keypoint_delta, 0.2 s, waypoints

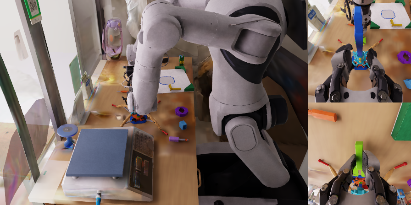R -98 792 1193, -6 100 1, 99 6 11, 13. L -73 647 997, -13 40 91, 99 1 14, 30. Camera 825, 0 58 82, 100 0 0

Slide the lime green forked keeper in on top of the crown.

R500500500514501501487499498 L501494490505501499496502498
